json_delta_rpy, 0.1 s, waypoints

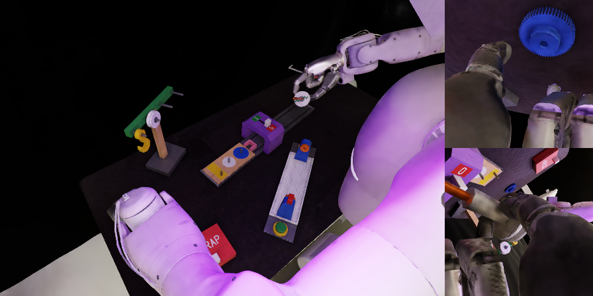R 410 -97 194, -17 62 -77, -97 -24 1, 14, tips -52 -84 193, -47 -103 193, -28 -77 100, -9 -79 93, 10 -87 83. L 455 478 61, 10 -15 -98, 84 55 0, 59, tips -57 63 199, -55 131 200, -23 75 103, -3 77 97, 16 85 87. Camera 59 525 703, 52 -42 -75, -63 -78 -1

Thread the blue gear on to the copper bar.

{"right": {"position": {"x": -0.1, "y": 0.2, "z": 0.3}, "grip": 0.00, "thumb": {"thumb_x": -0.1, "thumb_y": 0.4, "thumb_z": 0.2}}, "left": {"position": {"x": -0.4, "y": 1.5, "z": -12.0}, "rotation": {"roll": 0.1, "pitch": 0.3, "yaw": -0.2}, "grip": 0.48, "thumb": {"thumb_x": 3.3, "thumb_y": 6.4, "thumb_z": -0.7}, "index": {"index_x": 2.3, "index_y": -5.2, "index_z": -0.5}}}
